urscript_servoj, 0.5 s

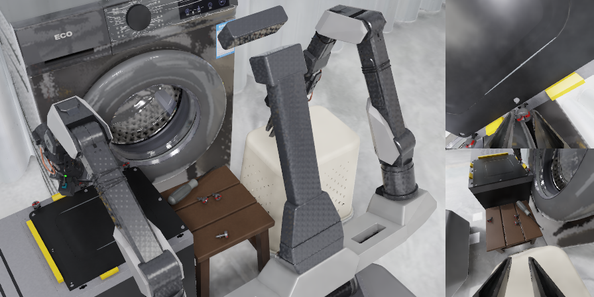R joints 14 97 -48 3 20 -58, 313 -200 466, 14 44 -88, 95 -31 0, 19. L joints 3 123 -89 15 -17 -140, 484 318 411, 31 -24 -92, 63 78 1, 17. Camera -581 575 1467, 61 -42 -67, -56 -83 0
servoj([0.2405, 1.6992, -0.8308, 0.0520, 0.3462, -1.0122]) # right
rq_move(201) # right
servoj([0.0567, 2.1523, -1.5487, 0.2624, -0.3002, -2.4368]) # left
rq_move(207) # left

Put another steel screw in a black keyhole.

servoj([0.0542, 2.1621, -1.5525, 0.2632, -0.2921, -2.4449]) # left
rq_move(177) # left
